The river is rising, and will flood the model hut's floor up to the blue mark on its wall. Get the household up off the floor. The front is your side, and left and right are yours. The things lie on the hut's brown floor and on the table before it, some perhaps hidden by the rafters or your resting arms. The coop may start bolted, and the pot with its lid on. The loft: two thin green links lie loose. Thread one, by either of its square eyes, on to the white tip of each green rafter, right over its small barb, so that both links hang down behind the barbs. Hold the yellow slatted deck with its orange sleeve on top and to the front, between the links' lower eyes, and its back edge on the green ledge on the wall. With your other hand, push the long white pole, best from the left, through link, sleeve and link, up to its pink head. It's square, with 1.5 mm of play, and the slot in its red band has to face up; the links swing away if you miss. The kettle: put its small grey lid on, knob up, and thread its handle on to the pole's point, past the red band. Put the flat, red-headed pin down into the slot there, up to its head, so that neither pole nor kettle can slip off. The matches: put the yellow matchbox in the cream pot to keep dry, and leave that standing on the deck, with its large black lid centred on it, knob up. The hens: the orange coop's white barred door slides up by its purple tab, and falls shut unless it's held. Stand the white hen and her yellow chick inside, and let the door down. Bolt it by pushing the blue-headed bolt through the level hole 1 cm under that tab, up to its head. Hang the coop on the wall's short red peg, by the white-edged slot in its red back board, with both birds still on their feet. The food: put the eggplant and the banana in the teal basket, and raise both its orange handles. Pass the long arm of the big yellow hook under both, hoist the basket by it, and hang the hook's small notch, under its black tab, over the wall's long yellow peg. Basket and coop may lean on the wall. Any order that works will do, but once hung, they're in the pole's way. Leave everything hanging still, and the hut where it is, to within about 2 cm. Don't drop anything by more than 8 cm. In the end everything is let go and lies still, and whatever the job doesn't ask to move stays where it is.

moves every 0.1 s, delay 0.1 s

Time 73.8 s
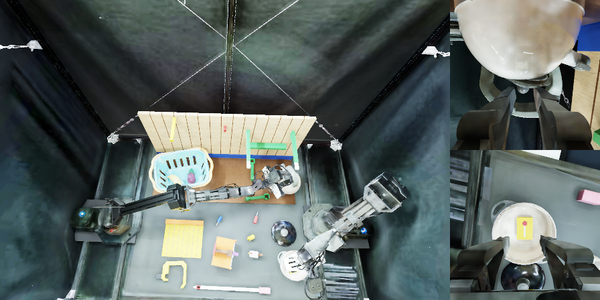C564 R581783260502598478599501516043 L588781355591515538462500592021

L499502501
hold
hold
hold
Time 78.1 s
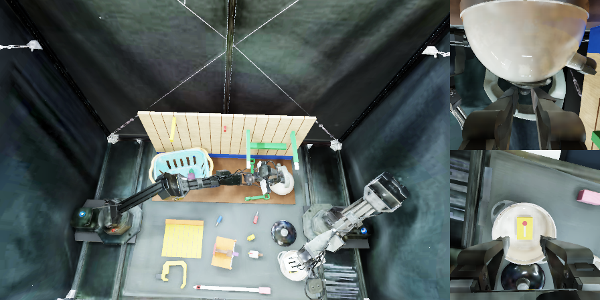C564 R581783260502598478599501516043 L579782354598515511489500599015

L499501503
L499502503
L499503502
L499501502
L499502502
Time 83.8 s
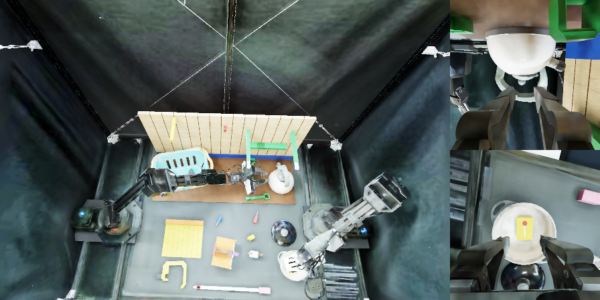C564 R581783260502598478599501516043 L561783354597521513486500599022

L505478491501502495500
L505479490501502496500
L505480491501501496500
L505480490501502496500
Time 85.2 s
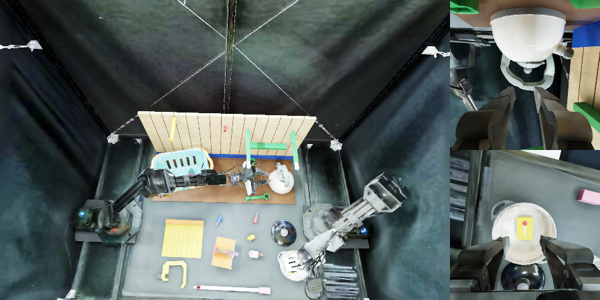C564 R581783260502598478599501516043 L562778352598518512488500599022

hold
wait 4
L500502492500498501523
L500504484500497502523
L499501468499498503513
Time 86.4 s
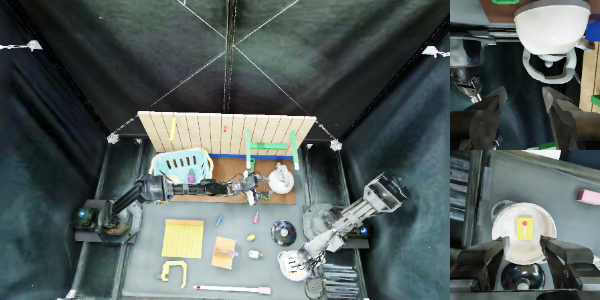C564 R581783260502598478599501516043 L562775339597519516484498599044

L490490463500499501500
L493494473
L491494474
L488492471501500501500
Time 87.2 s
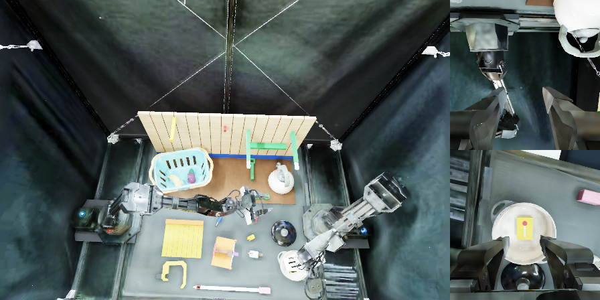C564 R581783260502598478599501516043 L556764319597518517483496598044

L481490468501500501500
L486495474
L484497475
L480497476502500502500
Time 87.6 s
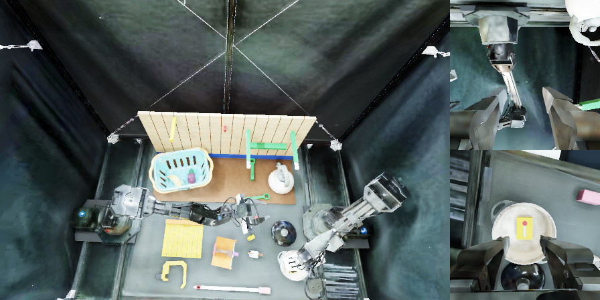C564 R581783260502598478599501516043 L552758309597517518483496598044

L476493470
L482498475
L481501476
L476501478501499503500
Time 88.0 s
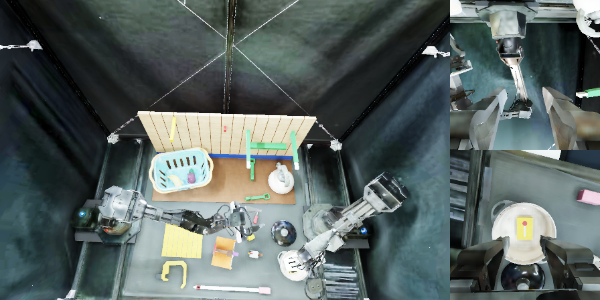C564 R581783260502598478599501516043 L545753301597517518483495598044

L472499472502499503500
L479503476501500503500
L477505477501501503500
L473508479502500505500
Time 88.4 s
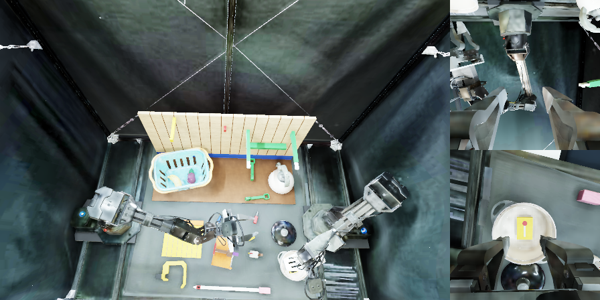C564 R581783260502598478599501516043 L537749293597517519482495598044

L468507474502501505500
L477509479501501504500
L476512481501501505500
L471515482501501506500
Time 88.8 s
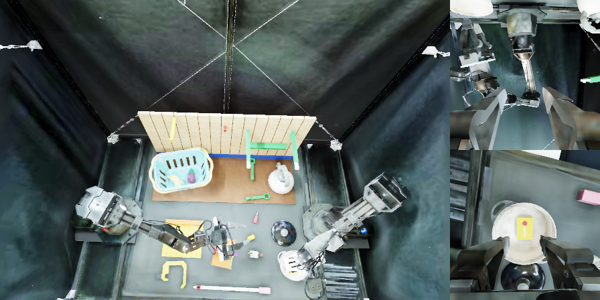C564 R581783260502598478599501516043 L528748285596519519482495598044

L466515476501501507500
L475514480502502506500
L474518482502502506500
L470521483502502507500
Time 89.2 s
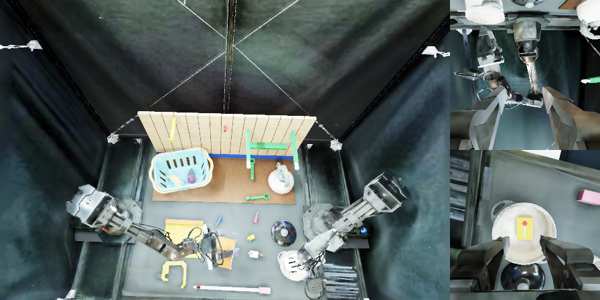C564 R581783260502598478599501516043 L519748279596523517483496598044

L466520479502502508500
L474519483502502507500
L474522485502502507500
L470525485502503508500
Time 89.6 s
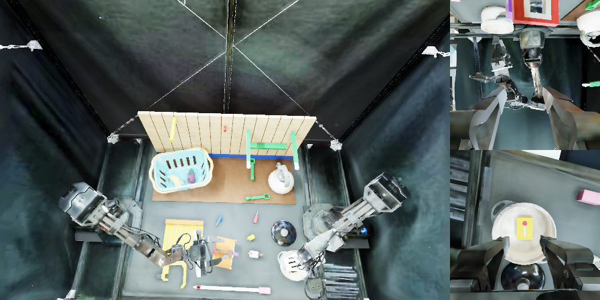C564 R581783260502598478599501516043 L509750273595529516485496599044

L465526481502504509500
L474523484503503507500
L474525486503503507500
L471528486503504508500
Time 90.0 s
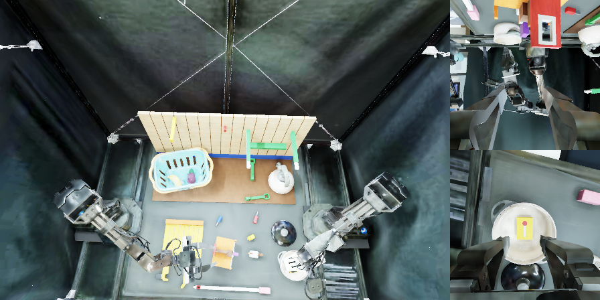C564 R581783260502598478599501516043 L499753267593534512488497599044

L465529483503505509500
L474525487503504507500
L474526488503504508500
L470530489503504509500
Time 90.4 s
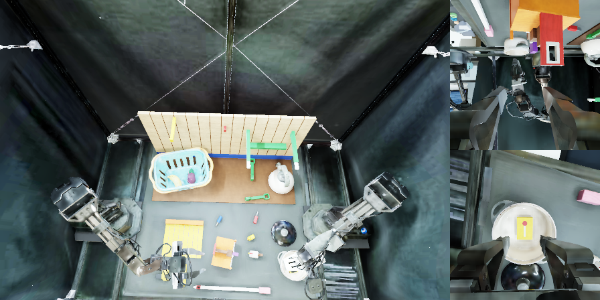C564 R581783260502598478599501516043 L489758262591541508492498600044

L465532486503505509500
L474527489504505507500
L474527490504505507500
L470531491504504508500
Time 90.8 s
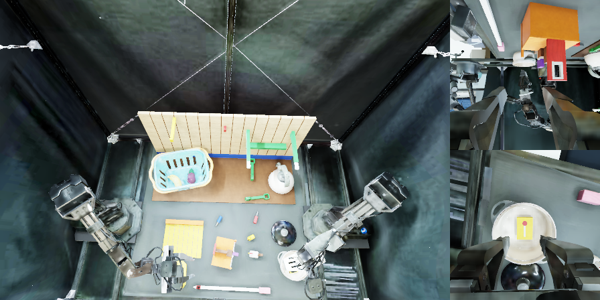C564 R581783260502598478599501516043 L479763258588547504497499600044

L464534488503505509500
L473528491504505507500
L474528493504504507500
L470531494503504508500
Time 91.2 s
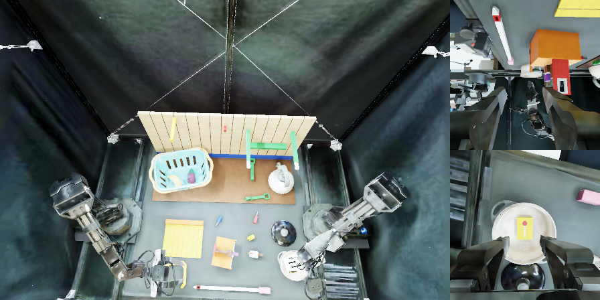C564 R581783260502598478599501516043 L470768254585553499501499600044

L466533491503506509500
L473528494504505507500
L477527497504504506500
L479526498504503506500
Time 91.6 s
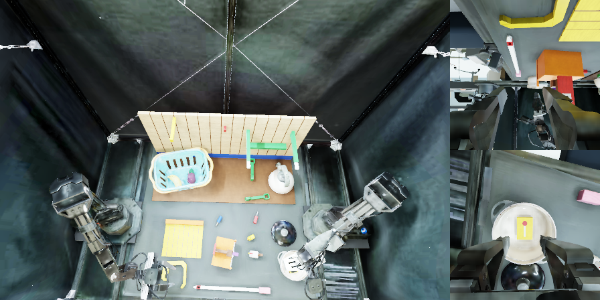C564 R581783260502598478599501516043 L460774250580559494506501600044

L480525498504503506500
L482523499504503505500
L485522500504503504500
L488520501504503504500
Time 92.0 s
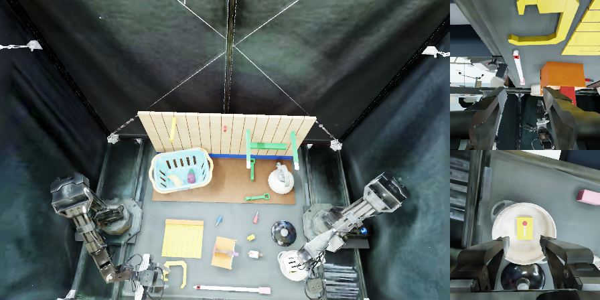C564 R581783260502598478599501516043 L454778248577563492509502600044

L490519502505502503500
L490518502505502503500
L490519503505502503500
L490520503505502503500
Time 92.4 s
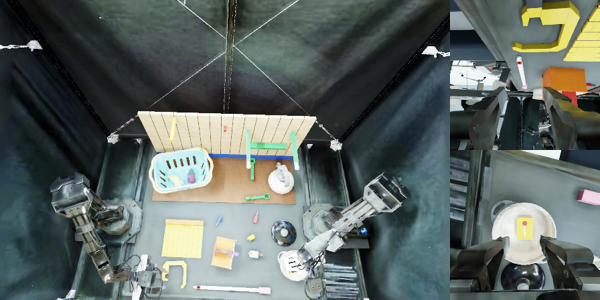C564 R581783260502598478599501516043 L452779247576565490510503599044

L492519504505502503500
L494517505505502502500
L496516505505501501500
L497515505505501501500
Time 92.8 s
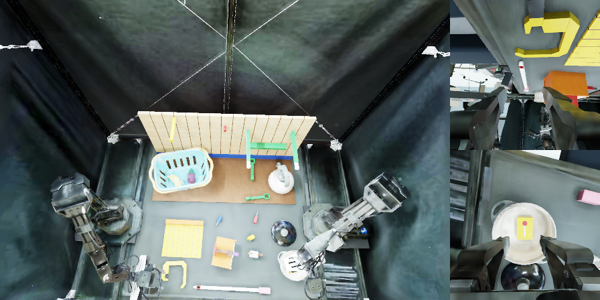C564 R581783260502598478599501516043 L450781247575566489510504599044

L498514505506501501500
L498514506506501501500
L498511504505501501500
L499506503503501500500
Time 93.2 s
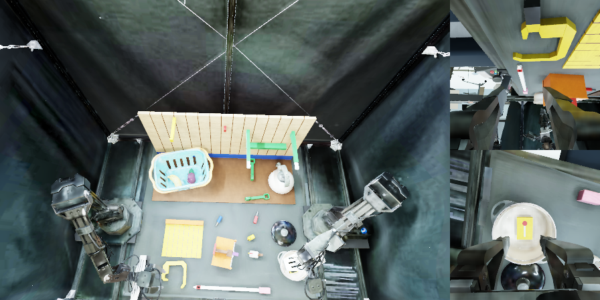C564 R581783260502598478599501516043 L449783248574566491511502599044

L500503501
hold
hold
hold
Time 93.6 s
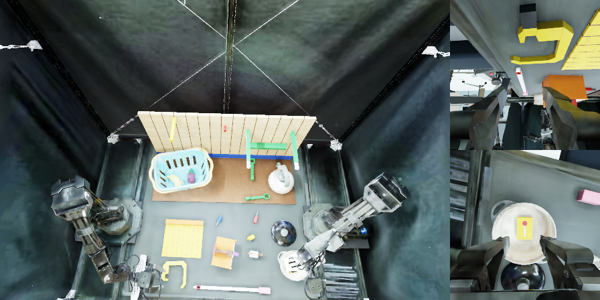C564 R581783260502598478599501516043 L449784248574566492511500599044

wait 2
R500500500500500500484
R500500500500500500484
R500501500500500500491
hold
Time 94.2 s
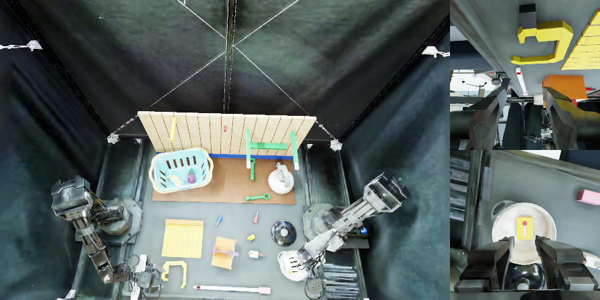C564 R581783260502598478599501516028 L449784248574566492512500599044

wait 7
R498500500500499500500
R494499497501495501500
R486497494501490502500
R476494490502485504500
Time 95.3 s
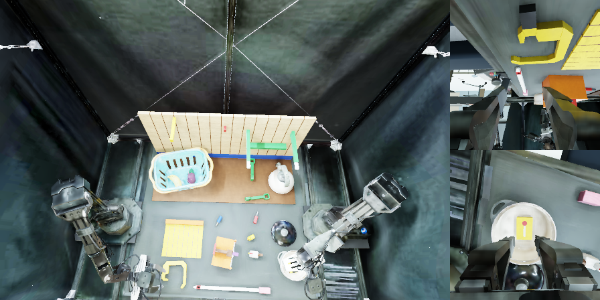C564 R580783260503598479598501520028 L449784248574566492512500599044

R467492486502481505500
R461492483502477506500
R456494481503474506500
R452496481503472506500
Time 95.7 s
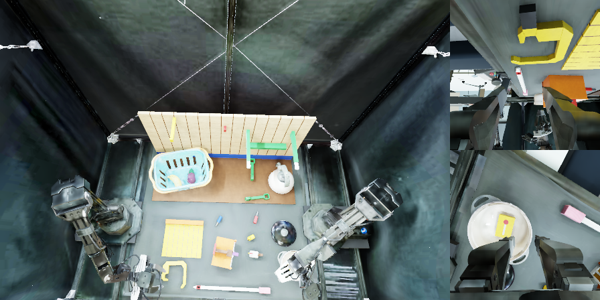C564 R570782254503598483589505545028 L449784248574566492512500599044

R448498481503470506500
R446501480503469506500
R447504481504469506500
R448506482504470506500
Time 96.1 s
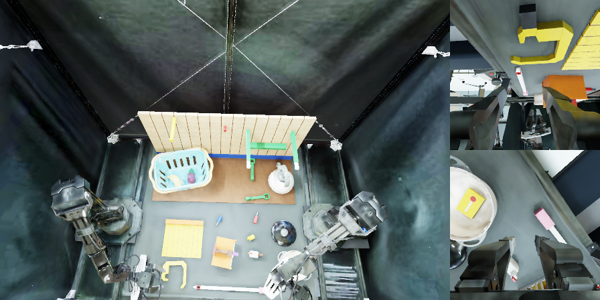C564 R553783247503599488564507577028 L449784248574566492512500599044

R450507483504471505500
R453509486504472504500
R457509488504475504500
R462508490503478504500
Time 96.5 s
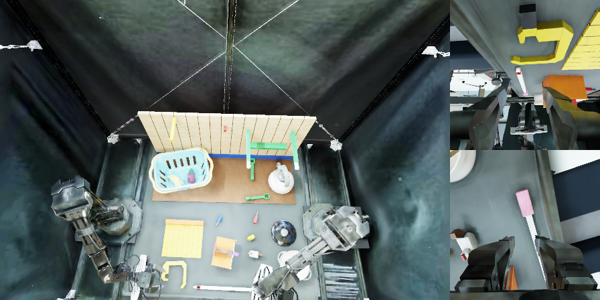C564 R537789240502600495530504595028 L449784248574567492512500599044

R468506492502482503500
R475502496502487502500
R482498499501492502500
R489495500500497502500
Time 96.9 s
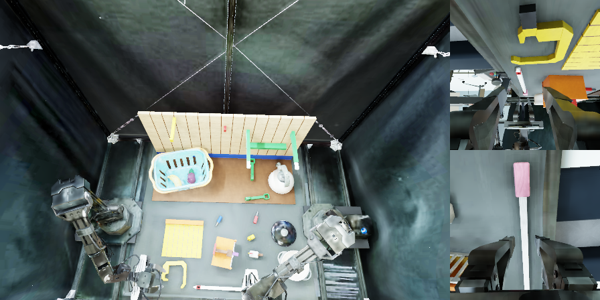C564 R529794237502600499508501600028 L449784248574566492512500599044

R493492501
R494491501
R494491501
R494491501
R494492502
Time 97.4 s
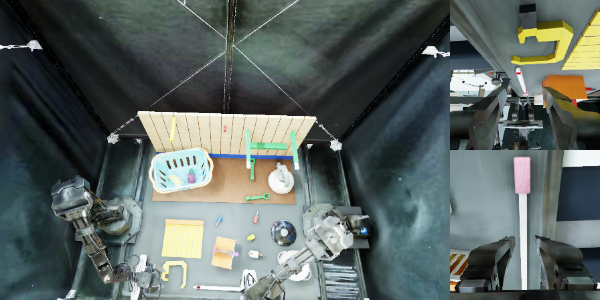C564 R528794237502600499507501600028 L449784248574566492512500599044

R495493502
R497493501
R498495500
R499495499
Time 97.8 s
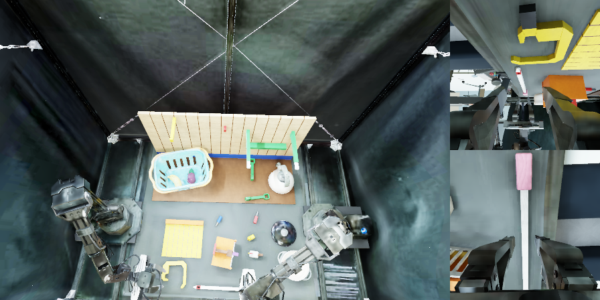C564 R527793238501600499507501600028 L449784248574566492511500599044

R499496499
R500497499
hold
hold
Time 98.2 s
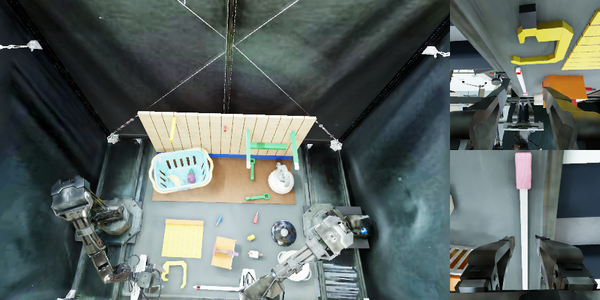C564 R526792237501600499507501600028 L449784248574566492511500599044

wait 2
R500512500
R500534500
R502545501
R505538503
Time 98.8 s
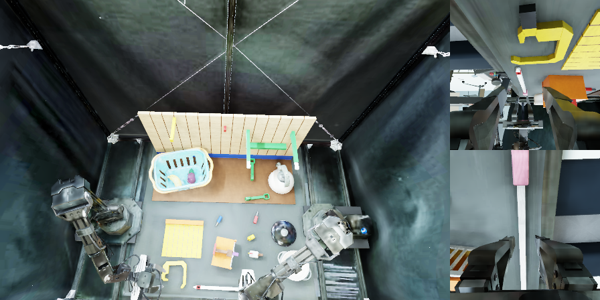C564 R525796237498600497507503600028 L449784248574566492511500599044

R506523504502499498500
R506514504502499498500
R506512504502500497500
R507512503502500497500
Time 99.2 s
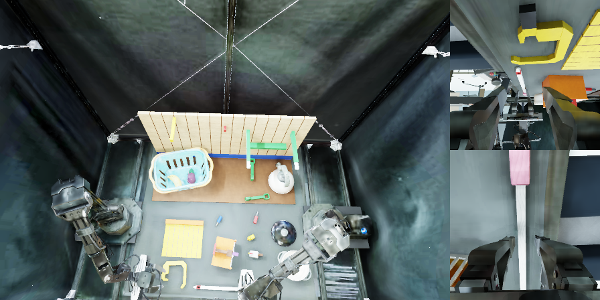C564 R525800237498600497507503600028 L449784248574566492511500599044

R507512503502500497500
R505509502
R503505502
R503503501
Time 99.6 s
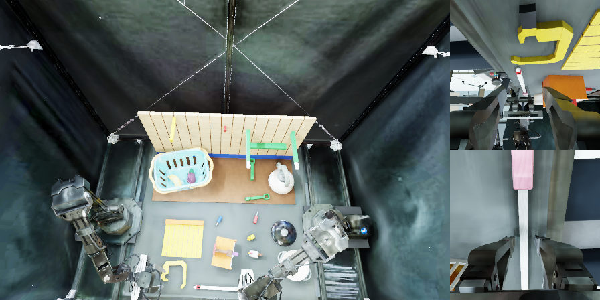C564 R526803237500600498507502600028 L449784248574566492511500599044

R501502499
hold
hold
hold
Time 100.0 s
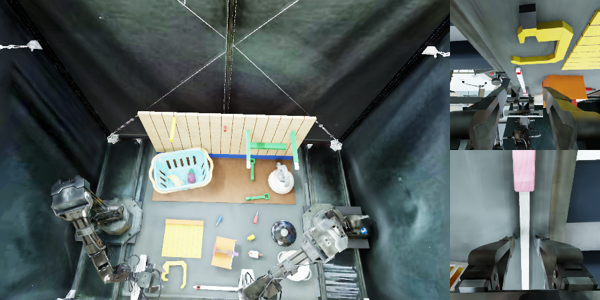C564 R526804238500600499507501600028 L449784248574566492511500599044

hold
R499499500500500500472
R500499500500500500472
R499499500500500500486
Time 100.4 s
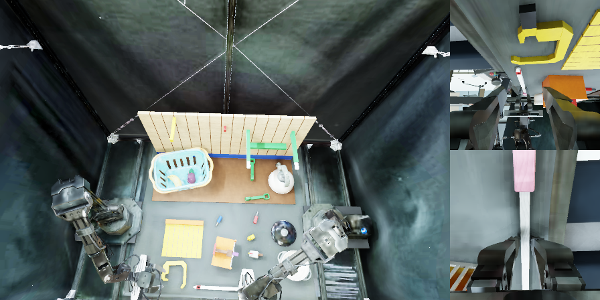C564 R526804238501600499507501600013 L449784248574566492511500599044

R500499499500500500489
R499499500500500501489
R499499500500500501489
R499494500
R500489499
R499484499
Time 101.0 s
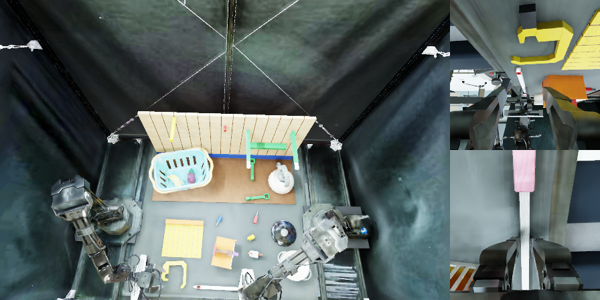C564 R527804238501600499506500600012 L449784248574566492511500599044

R499481498
R497482497
R497486497
R497489497
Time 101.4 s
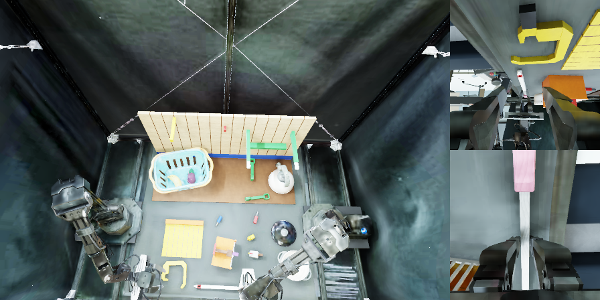C564 R527801239502600501506499600012 L449784248574566492511500599044

R497490497
R497491497
R497491497
R497492497
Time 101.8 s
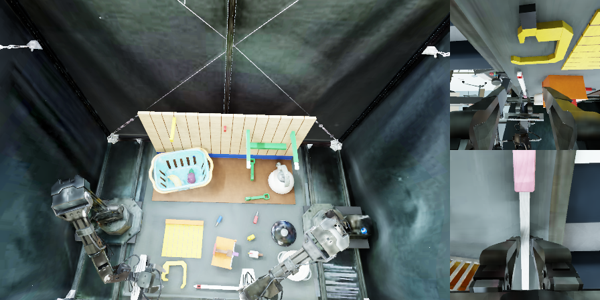C564 R527800238501600500507500600012 L449784248574566492511500599044

R498495497
R499498498
hold
hold
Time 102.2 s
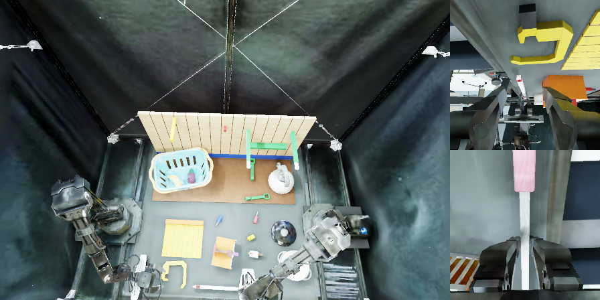C564 R526799238500600499507501600012 L449784248574566492511500599044

hold
R499496500500502500490
R496485500500507501490
R491469501500514504490
R489455502500520506490
R488446503499525507490
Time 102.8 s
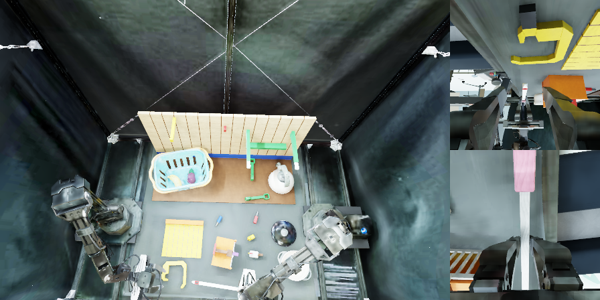C564 R524792238497600499519501598012 L449784248574566492512500599044

R489444506499526507490
R492447506498524506490
R495455507498520505490
R497470505499514504490
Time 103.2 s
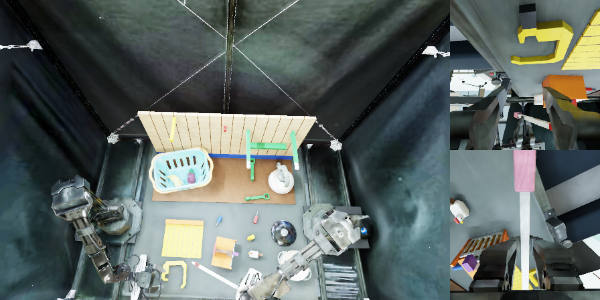C564 R521773240489599500549506587012 L449784248574566492512500599044

R498485504500507502490
R499496502
hold
hold
